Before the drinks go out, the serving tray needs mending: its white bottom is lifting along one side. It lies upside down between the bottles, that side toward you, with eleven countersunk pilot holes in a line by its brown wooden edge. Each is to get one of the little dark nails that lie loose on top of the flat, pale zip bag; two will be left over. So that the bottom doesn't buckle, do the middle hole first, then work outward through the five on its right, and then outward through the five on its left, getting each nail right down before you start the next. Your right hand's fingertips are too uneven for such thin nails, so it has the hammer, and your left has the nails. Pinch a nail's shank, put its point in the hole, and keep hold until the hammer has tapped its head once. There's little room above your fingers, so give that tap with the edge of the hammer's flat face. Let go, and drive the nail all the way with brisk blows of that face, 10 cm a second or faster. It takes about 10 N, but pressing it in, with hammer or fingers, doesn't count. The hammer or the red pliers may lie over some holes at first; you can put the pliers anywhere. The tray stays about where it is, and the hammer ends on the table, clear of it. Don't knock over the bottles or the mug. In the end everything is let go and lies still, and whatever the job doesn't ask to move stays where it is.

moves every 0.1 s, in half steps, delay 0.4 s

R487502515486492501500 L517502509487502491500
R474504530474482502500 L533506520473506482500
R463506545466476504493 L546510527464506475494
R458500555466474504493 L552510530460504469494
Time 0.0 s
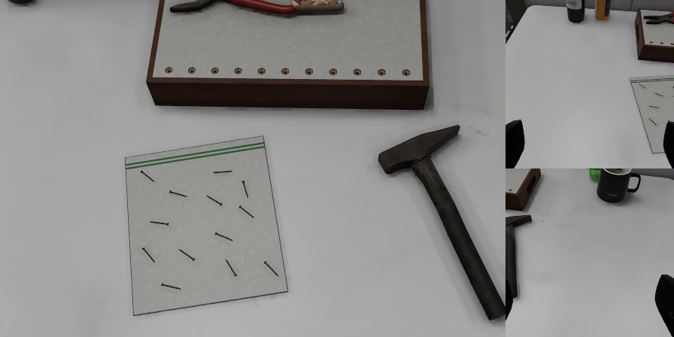C563 R580623273499550587600496504100 L425620281499556583600499502099

R454502561468476506487 L554512530460500467491
R453506566470480506490 L552514530460498467493
R453510568472480506486 L552516530460496469488
R453514570474482506489 L550518530460494469491
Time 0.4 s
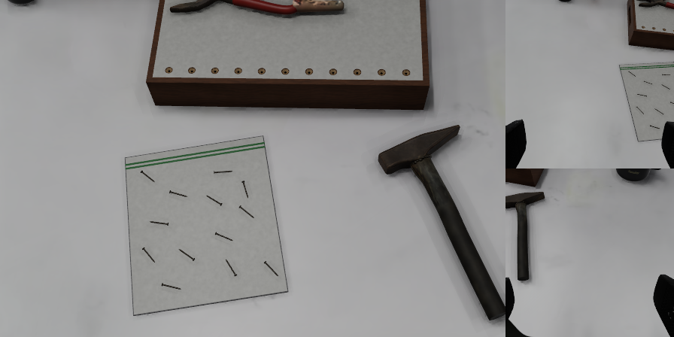C563 R575627278489567574599499516095 L431622284507570572599490500094

R451516570478484506484 L550520530460490471487
R451518570480486507488 L550520532462488471490
R453522570484488507484 L552522532462486471485
R453524568484488507488 L552524532462486471489
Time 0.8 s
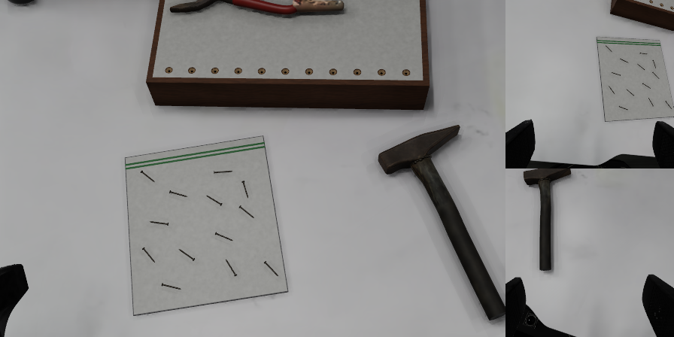C563 R568630286479580556596507525078 L438626288519583553596474506080

R453528568486490505484 L552524530460484471485
R455530567488492505488 L550526530460484473489
R455534567490494505486 L548528531460480475485
R455534567492496507491 L548528533460480475489
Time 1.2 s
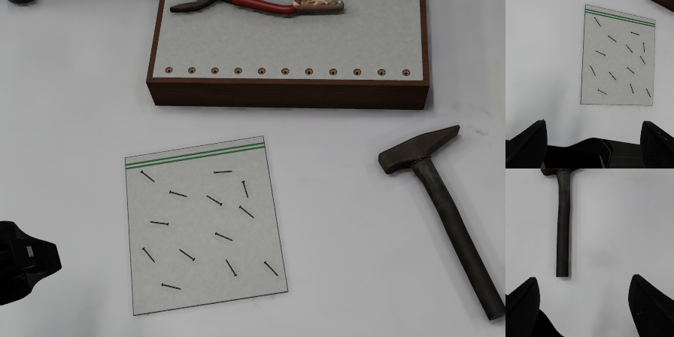C563 R561636296473587542594515530057 L446630292529589534591463519061

R457536565494496506490 L550530532460478477486
R457538565494496504493 L550532532460478477490
R458542563494496504494 L550534530460476479487
R458544561496498504500 L550536530460476479491
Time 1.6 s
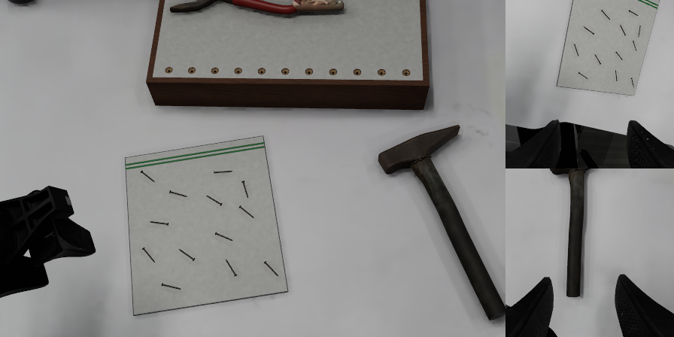C563 R554643305469590531592521532040 L453635296538591516583458537042

R462548559496500504500 L550538530458474479489
R462550559496500502500 L550540530459474481493
R466556555494498500500 L552542530459472483492
R468558550492496499500 L552544530459472485495
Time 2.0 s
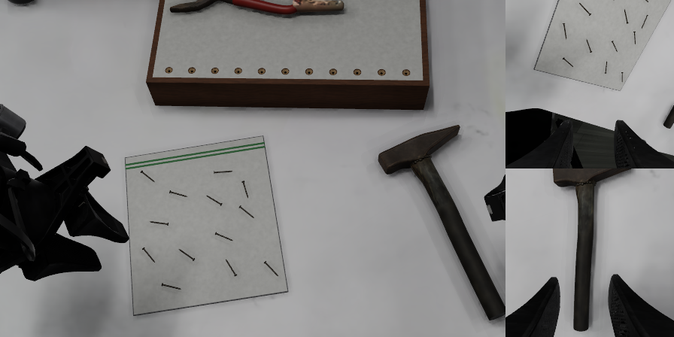C563 R547651313467591525591525532033 L460642300548588500573461556025

R479538536 L550546530459470485500
R488516523 L550548530459470485500
R495500514 L548550527461472489500
R495496512 L544548523465474490500
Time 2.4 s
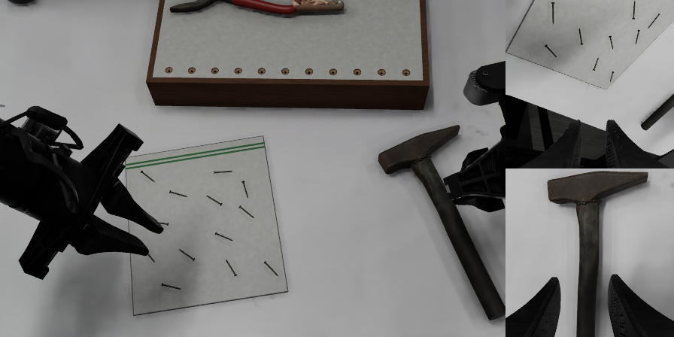C563 R542661320466592518591527530033 L468649305556582488560469574014

R495496512 L535540520469478492500
R497496510 L529534516478488496500
R498498506 L523530512486494497500
L521526507490498499500
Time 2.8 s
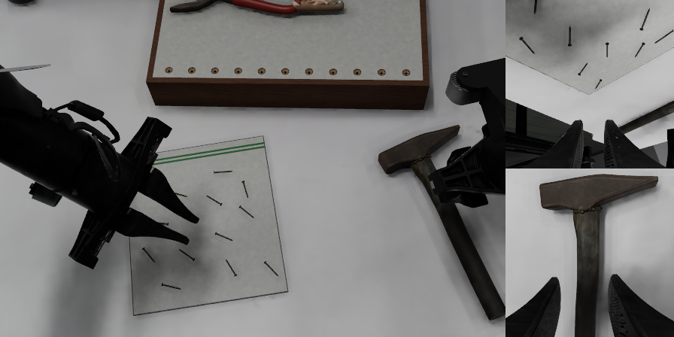C563 R541664321466593517591527531033 L475657309563575480547483587014

L516522505492500499500
L516518505492500499500
L514518505492500499500
L514518503492500499500
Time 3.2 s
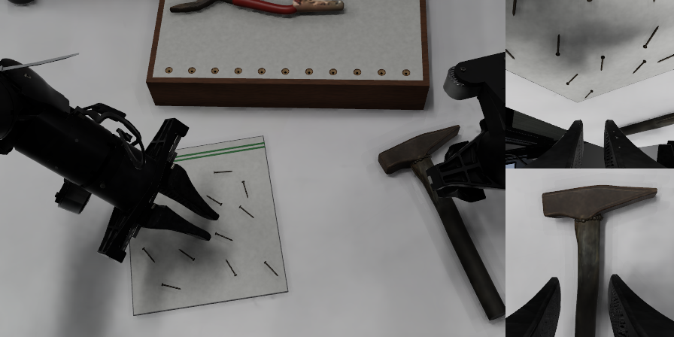C563 R540664323466592518591527531033 L478662311565572477542491590014

L514518503492500499500
L512512501494500498500
L510506499
L508504497
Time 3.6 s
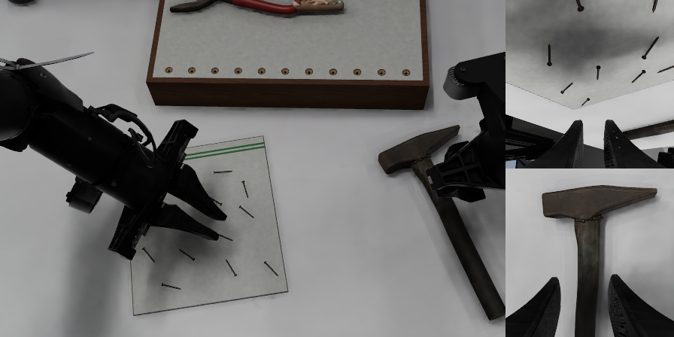C563 R540664323466592518591527531033 L479664312565572475543492590014

L508504497
L508502497
L508502497
L506502498
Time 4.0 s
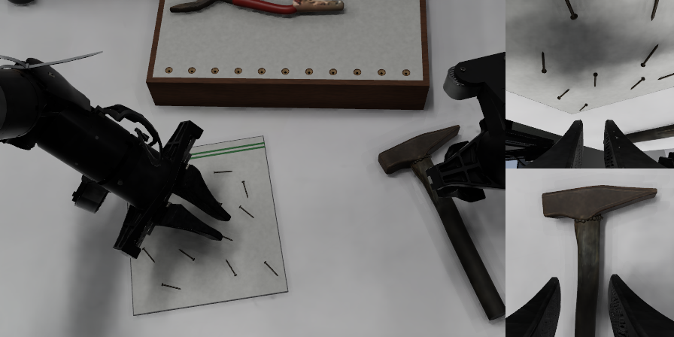C563 R540664323466592518591527531033 L480666313565572474543493590014

L504502498
hold
hold
hold
hold
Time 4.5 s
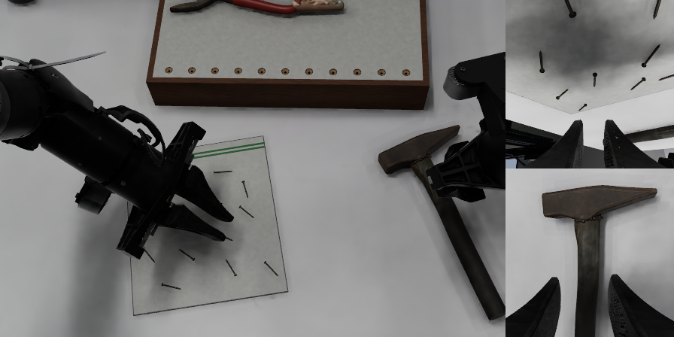C563 R540664323466592518591527531033 L481666313565571473543494590014

R493518509 L498516502492500501500
R485534517 L496532506488500501500
R485538517 L496534506486500503500
R487534515 L494522502492500503500
R489528511 L494508500
R491526509 L492502499
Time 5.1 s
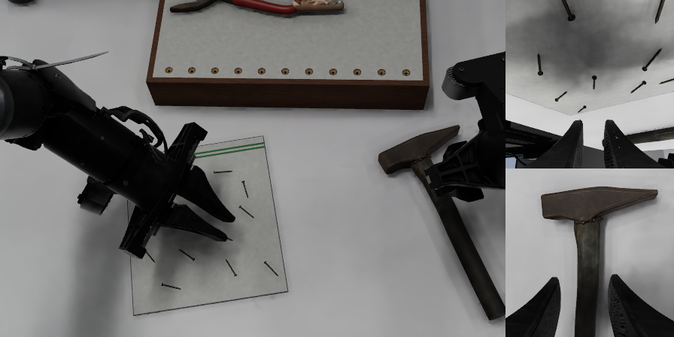C563 R540665323466592518591527531033 L481668313565570472543496590014

R492522507502500498500 L492502499
R496516504 L492502499
R496514504 L494500498
R498514504 L494500498
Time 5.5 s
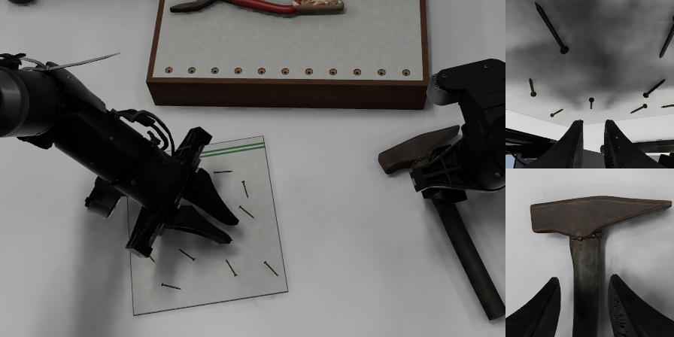C563 R538672326466592518591527531033 L481671314565569469542501591014

R496516502 L496500498
R496516502
R496510502
R498510498
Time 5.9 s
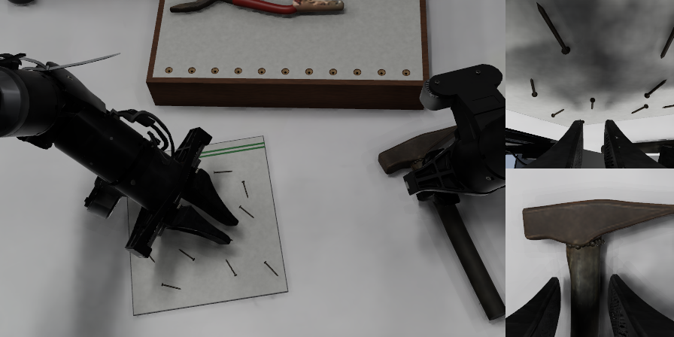C563 R537674327467593519591526531033 L481671313565570469543501590014

R502510496
R502510494
R502508494498498500468
R502508494498500500468
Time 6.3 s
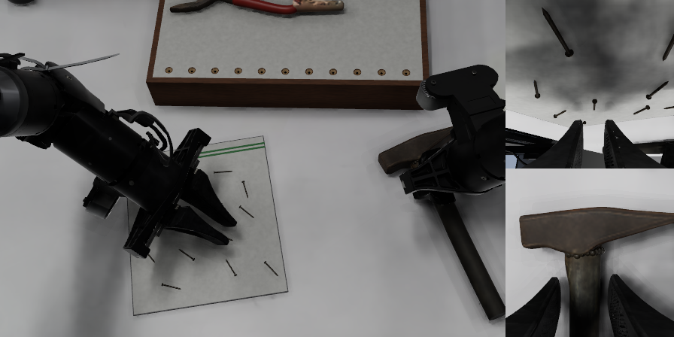C563 R536675328467592520591526531032 L481671313565570469543501590014

R502506494498500500481
R504506494498498498481
R504506494498498498481
R504506494
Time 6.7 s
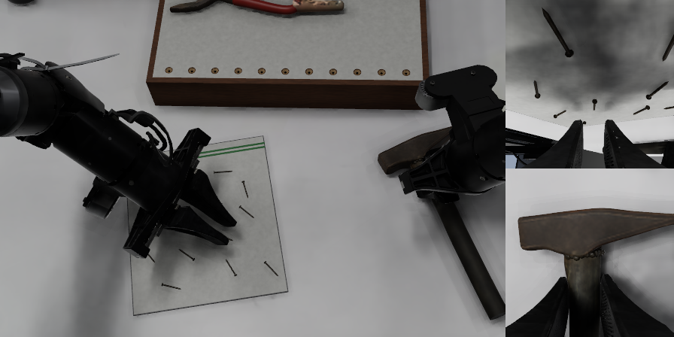C563 R536675328466592520591527531021 L481671313565570469543501590014

R504506494
R504506496
R504504496
R502504496
R502504494
R502504496
R502504496
R502504496
R500504496
R500504496 L498506502
R502504496 L496512502
R502504496 L496516502
R502502496 L496516502
R500502496 L498516502
R500504496 L498514504
R502504496 L498516504
R502504496 L500516506
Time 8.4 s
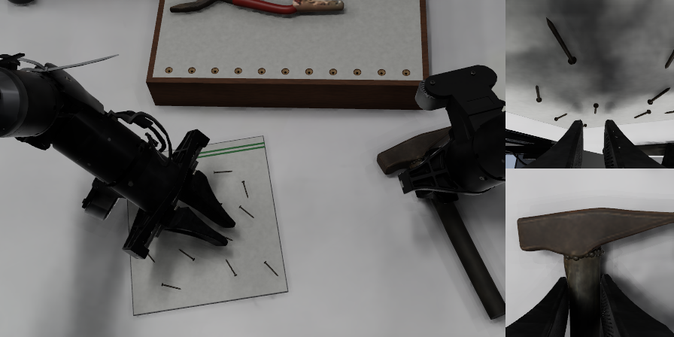C563 R536675328466592520591527531021 L480672313564569468543502590014

R502504496 L500514506
R500504496 L500510506
R502504496 L500508506
R502504496 L500508506
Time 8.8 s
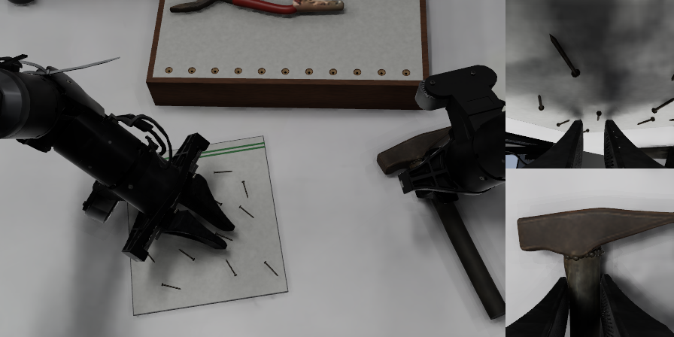C563 R536675328466592520591527531021 L480674313564569467543502590014

R502504496 L500508506
R500502496 L500506506
R500502496 L500506504
R502504496 L500506504
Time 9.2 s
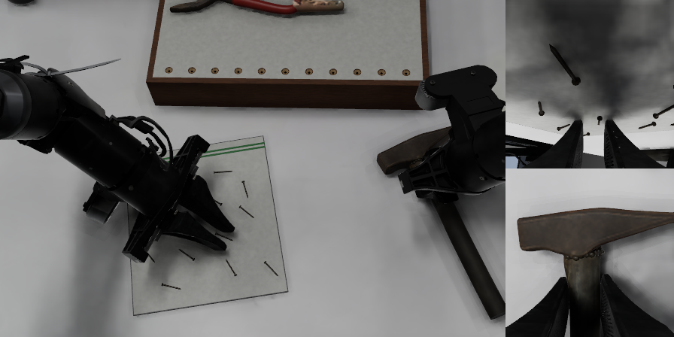C563 R536675328466592520591527531021 L480674313564569467543502590014

R502504496 L500506502
R502504496 L498506502
R502504496 L498506502
R502504496 L498504502
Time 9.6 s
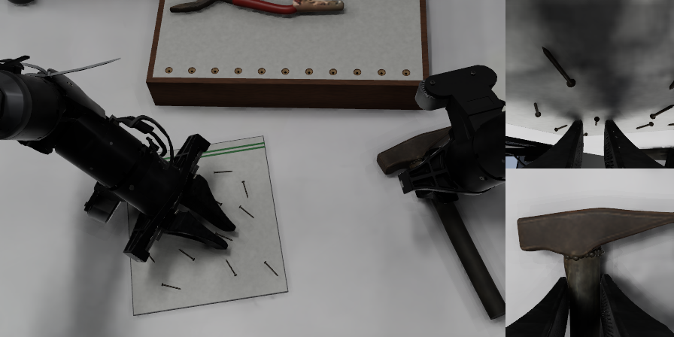C563 R536675328466592520591527531021 L480674313565569468543501590014

R500504496
R500504496
R502504496
R502502496 L498502500500500500486
R502504496 L500502500500500500486
R502504496 L498504496
R502504496 L496504496
R500504496 L498504494
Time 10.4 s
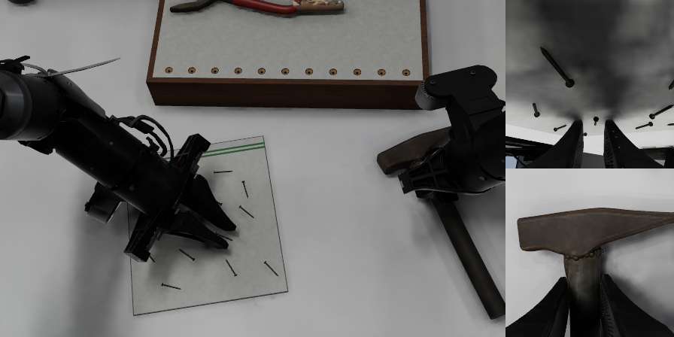C563 R536675328466592520591527531021 L480674314565569469542501591003

R500504496 L498504494
R502504496 L498504494
R502504496 L498502494
R502504496 L498484494
R502504496 L498468494
R502504496 L498470496
R500504496 L498472496
R500504496 L502474496
R500502496 L502476496
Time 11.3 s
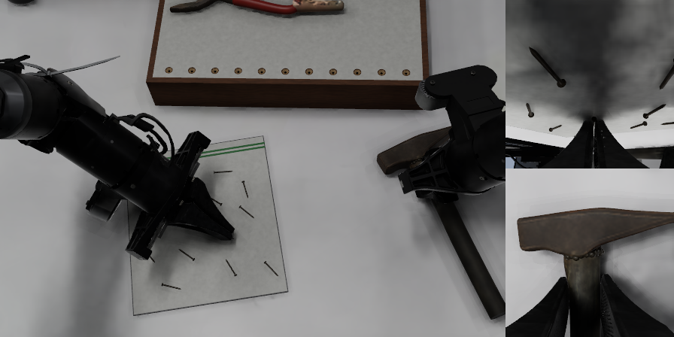C563 R536675328466592520591527531021 L480674314565569469542501591000

R502504496 L502476496
R502504496 L504476496
R502502496 L504480496
R502504496 L504486494
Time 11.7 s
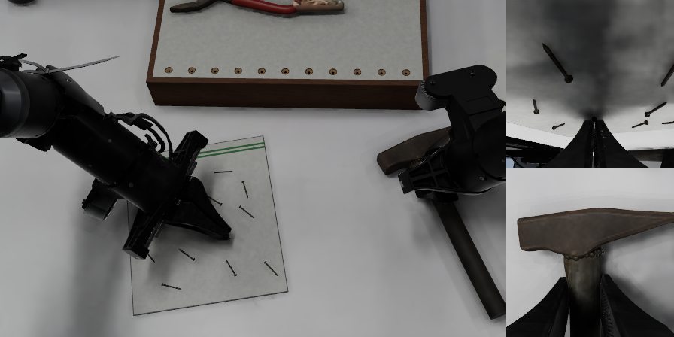C563 R536675328466592520591527531021 L480674314564570469542502591000

R502504496 L502492496
R500504496 L500496498
R500504496
R502502496
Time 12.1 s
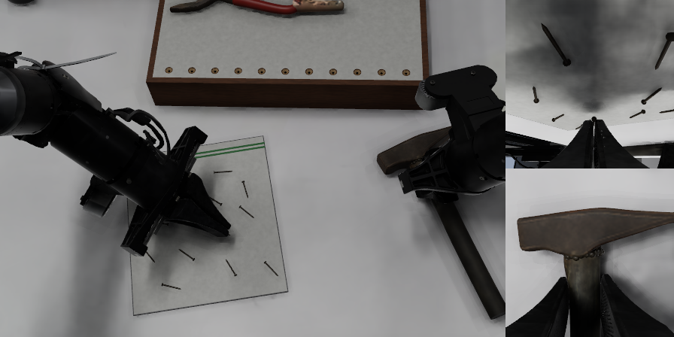C563 R536675328466592520591527531021 L480671314565570469542501591000

R502502496
R500480500508494499490 L503478508512504497500
R496456504518490499490 L503458514524508494500
R497446508530482494490 L505458518534516494500
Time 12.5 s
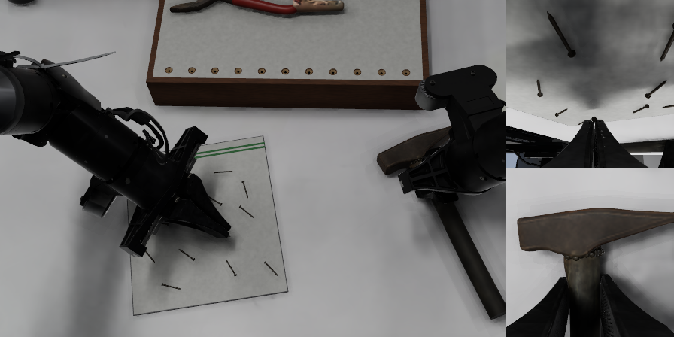C563 R536675328466592520591527531021 L480671314565569468543501590000

R491436519539476491490 L505468516539522491500
R484426535547474491490 L503478516542526493500
R483420547551474490490 L503484518544528493500
R482418551553474490490 L505486520544528495500
R482416551554474492490 L506488522544530495500
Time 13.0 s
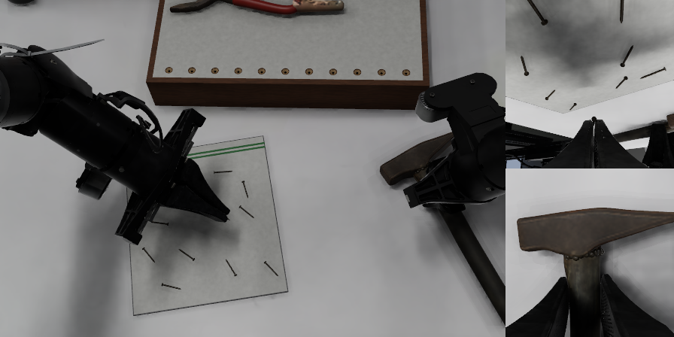C563 R537674324468592521589521542021 L480664317566571475548486587000

R480416552552474492490 L508488526544530495500
R480416552554476492490 L508488529546530495500
R478414552554476494490 L508486533546530497500
R476412554554474494490 L511486535548530497500
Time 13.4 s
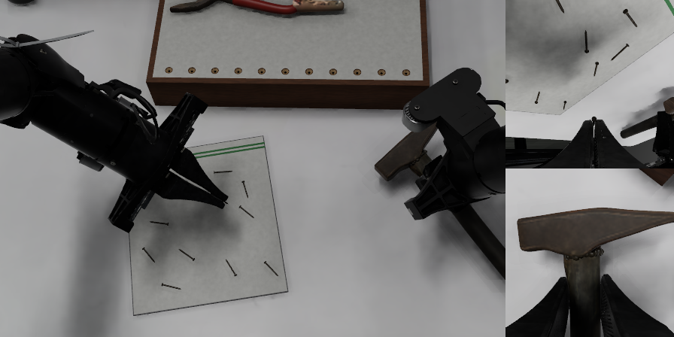C563 R536670327471590534580503560021 L480661319566573481559466573000

R474410556554474494490 L511486537548530497500
R474408556556474494490 L511488537548530499500
R474406556558474494490 L511488539546530499500
R474404556558474496490 L513488541546530499500
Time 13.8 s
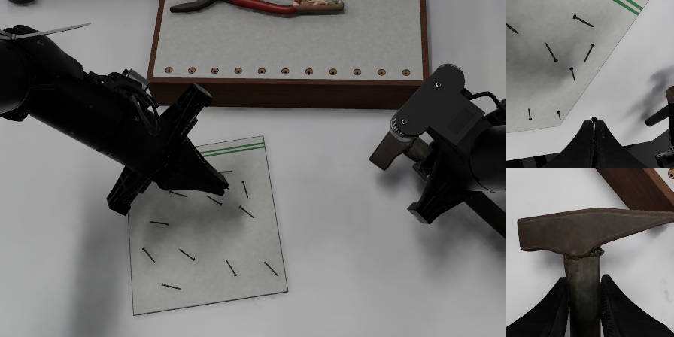C563 R535665331471584545568484572021 L481659323566574486568450554000

R472402558558474496490 L511488541546530499500
R468400558558474498490 L511490541546530501500
R468398558558474498490 L511492543546532501500
R468400558558474498490 L513492543546532501500
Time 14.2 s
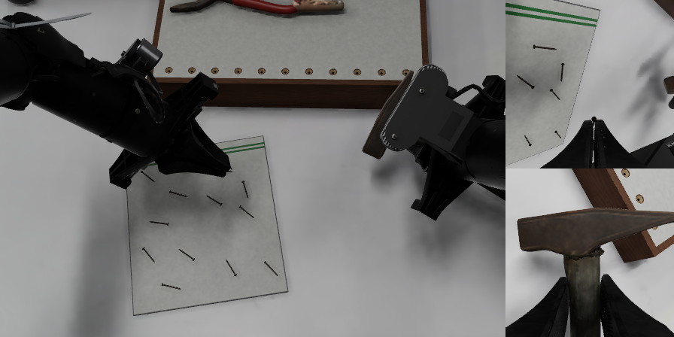C563 R534662335470577556551464578021 L482657328565575493574439529000

R470404558558474496490 L513494543546532503500
R470406556558474496490 L513500541544530503500
R470404560558474496490 L513502543544530505500
R470402562560474498490 L513504543542530505500
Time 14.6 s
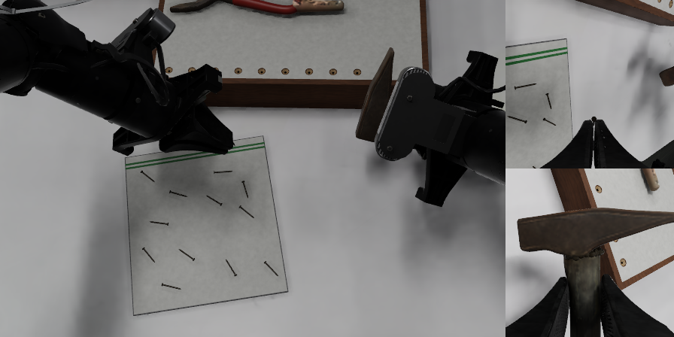C563 R531656341464567565534444576021 L483654334565576499576435501000

R469398564562474500490 L513502545542530505500
R467394567562474502490 L513502543542532505500
R467392567564474501490 L515504543542532505500
R467394567564474501490 L515504543543532507500
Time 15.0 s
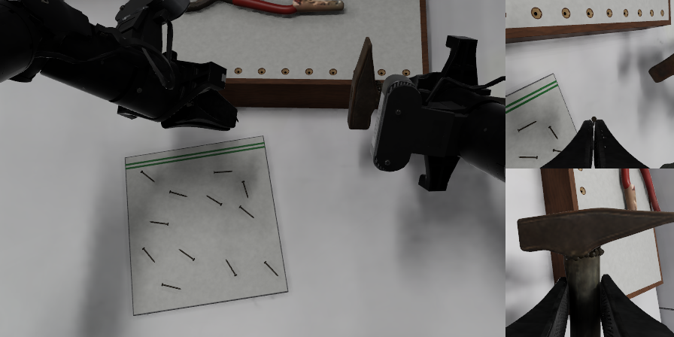C563 R529655345458558570515429568021 L484653340565576506574439473000

R467402569560476504490 L515506545543530507500
R467412573555478506490 L515506545543530507500
R474412558543486511490 L517506545541530509500
R481408541535492514490 L517506543541530509500
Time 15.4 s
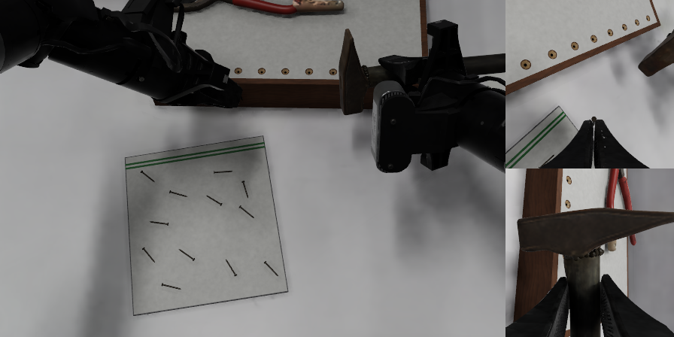C563 R526653351451548573501417555021 L485652346564576510569448450000

R486404529529498516490 L519506543541530509500
R486402527527500516490 L517510541541532509500
R488402527525500516490 L517512539541532511500
R488404527525500518490 L519514539541532511500
